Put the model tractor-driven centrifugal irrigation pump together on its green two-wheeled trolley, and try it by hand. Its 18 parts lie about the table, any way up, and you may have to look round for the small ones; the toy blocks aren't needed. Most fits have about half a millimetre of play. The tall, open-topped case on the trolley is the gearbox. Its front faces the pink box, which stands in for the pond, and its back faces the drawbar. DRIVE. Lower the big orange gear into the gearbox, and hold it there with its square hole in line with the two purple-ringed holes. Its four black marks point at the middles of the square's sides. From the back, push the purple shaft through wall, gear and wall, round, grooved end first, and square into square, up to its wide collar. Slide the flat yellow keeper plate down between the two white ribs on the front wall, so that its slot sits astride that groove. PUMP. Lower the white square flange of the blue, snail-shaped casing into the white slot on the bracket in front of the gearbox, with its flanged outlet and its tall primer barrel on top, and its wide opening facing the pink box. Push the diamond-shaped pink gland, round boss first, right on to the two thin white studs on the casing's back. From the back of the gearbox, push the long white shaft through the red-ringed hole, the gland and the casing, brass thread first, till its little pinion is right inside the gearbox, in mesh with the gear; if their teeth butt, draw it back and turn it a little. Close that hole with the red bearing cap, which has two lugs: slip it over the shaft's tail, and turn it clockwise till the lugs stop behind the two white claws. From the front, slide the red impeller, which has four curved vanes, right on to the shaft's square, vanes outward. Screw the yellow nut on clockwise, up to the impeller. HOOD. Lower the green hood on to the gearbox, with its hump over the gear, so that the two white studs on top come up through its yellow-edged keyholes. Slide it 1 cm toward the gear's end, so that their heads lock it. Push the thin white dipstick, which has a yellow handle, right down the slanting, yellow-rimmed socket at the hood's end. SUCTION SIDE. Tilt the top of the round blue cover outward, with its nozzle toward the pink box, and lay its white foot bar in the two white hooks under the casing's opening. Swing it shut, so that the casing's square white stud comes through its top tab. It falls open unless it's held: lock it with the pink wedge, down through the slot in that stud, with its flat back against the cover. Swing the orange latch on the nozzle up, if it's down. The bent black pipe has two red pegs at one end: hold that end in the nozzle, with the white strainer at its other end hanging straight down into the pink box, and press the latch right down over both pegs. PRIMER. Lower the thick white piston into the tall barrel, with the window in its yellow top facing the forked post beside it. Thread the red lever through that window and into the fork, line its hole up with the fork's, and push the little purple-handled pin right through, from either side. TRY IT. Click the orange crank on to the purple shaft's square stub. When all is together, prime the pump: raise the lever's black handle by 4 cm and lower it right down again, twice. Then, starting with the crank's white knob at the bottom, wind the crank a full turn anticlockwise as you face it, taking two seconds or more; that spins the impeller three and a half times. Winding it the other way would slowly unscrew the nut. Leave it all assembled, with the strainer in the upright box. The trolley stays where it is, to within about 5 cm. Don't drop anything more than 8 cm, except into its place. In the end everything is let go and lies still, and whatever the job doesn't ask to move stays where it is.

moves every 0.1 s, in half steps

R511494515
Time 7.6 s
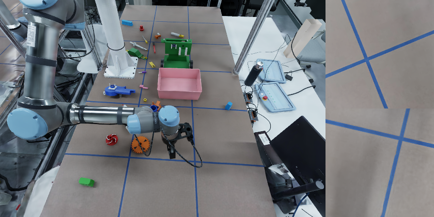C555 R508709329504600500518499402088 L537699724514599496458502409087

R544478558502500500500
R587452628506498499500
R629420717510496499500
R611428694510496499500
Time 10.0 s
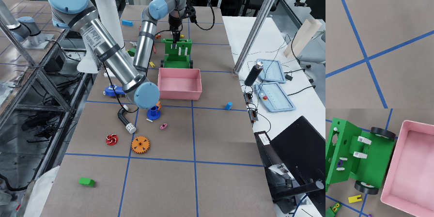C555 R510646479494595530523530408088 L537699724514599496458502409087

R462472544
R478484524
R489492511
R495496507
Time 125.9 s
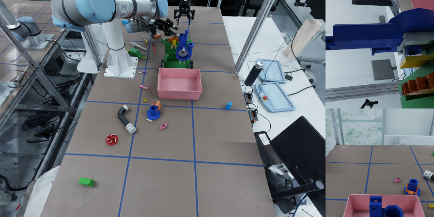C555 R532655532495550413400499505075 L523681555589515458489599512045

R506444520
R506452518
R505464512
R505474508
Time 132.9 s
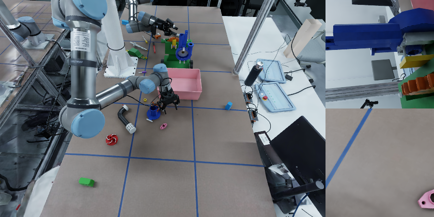C555 R510735401523593471408511462075 L523681555589515458489599512045

R377546458511474511500
R411528470507482509500
R442516483505488506500
R467508493502494504500
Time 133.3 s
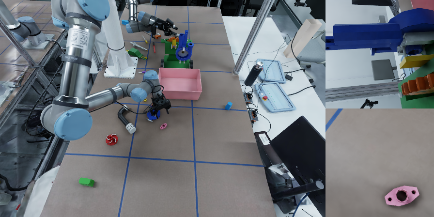C555 R498739396521595476411509455075 L523681555589515458489599512045

R482504498
R492500501
R496500502
R498498504
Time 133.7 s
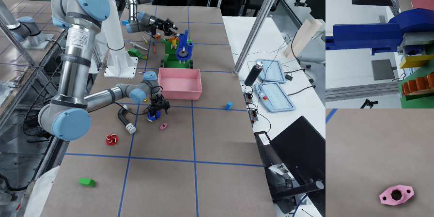C555 R496739396521595477412508454075 L523681555589515458489599512045

R498498504
R498500504
hold
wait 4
R508516481492490497500
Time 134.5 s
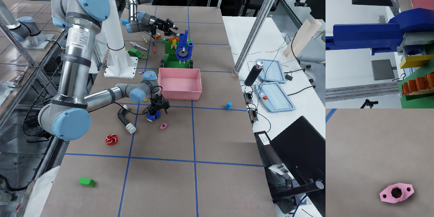C555 R496739396521595477412508454075 L523681555589515458489599512045

R523550446473470493500
R536580410455450488500
R537586400451446489500
R529568421459456492500
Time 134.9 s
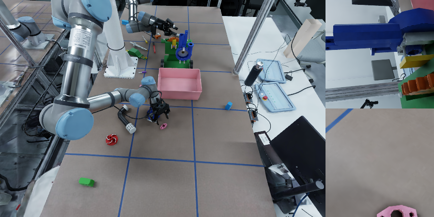C555 R499747388529590468421504439075 L523681555589515458489599512045

R519544450473472495500
R509524473486484497500
R505512487492492499500
R504506496
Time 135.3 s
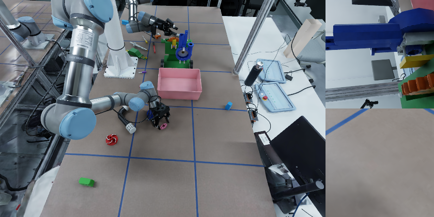C555 R501751383534587463427500432075 L523681555589515458489599512045

R502504498
hold
hold
hold
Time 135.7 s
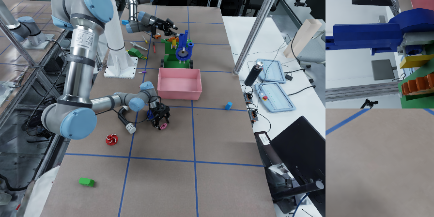C555 R501751383534586462427499431075 L523681555589515458489599512045

R500498500502500500460
R500498500502500500460
R500498500502500500460
hold
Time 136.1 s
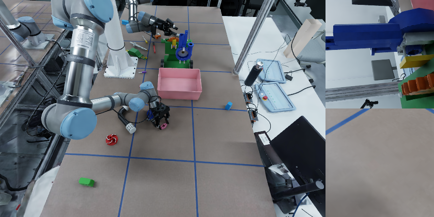C555 R501751383534586463427499431059 L523681555589515458489599512045

R500498498500502500460
R500498498500502500460
R500486498500502500460
R500474500500500500460
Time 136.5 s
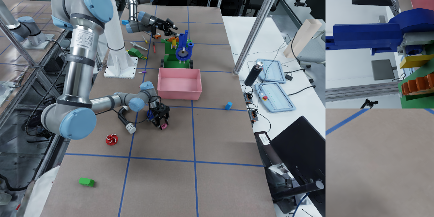C555 R501751383534586463427500432054 L523681555589515458489599512045

R500464500
R500458500
R500454500
R500464500
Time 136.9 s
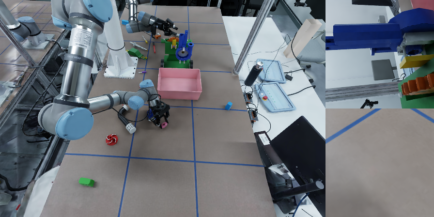C555 R501746383534587463427500432054 L523681555589515458489599512045

R500476500
R500486500
R500494502
hold
